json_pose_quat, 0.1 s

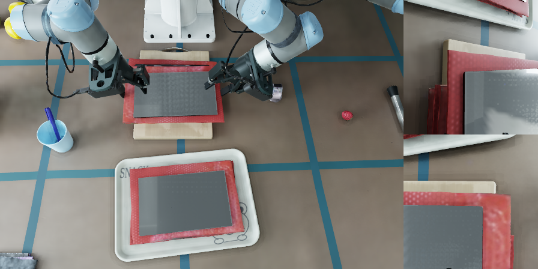R 382 -138 81, 0 26 -97, -1 -97 -26, 66. L 384 100 90, 0 -64 -77, 0 -77 64, 61. Camera 850 2 799, -41 7 -91, 6 100 5
{"right": {"position": [0.382, -0.138, 0.081], "rotation": [0.129, -0.992, 0.004, -0.002], "gripper": 0.066}, "left": {"position": [0.384, 0.100, 0.090], "rotation": [0.341, 0.940, -0.001, -0.002], "gripper": 0.061}}

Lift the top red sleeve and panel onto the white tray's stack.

{"right": {"position": [0.406, -0.135, 0.081], "rotation": [0.130, -0.991, 0.001, -0.001], "gripper": 0.065}, "left": {"position": [0.407, 0.100, 0.090], "rotation": [0.342, 0.940, 0.000, -0.001], "gripper": 0.060}}
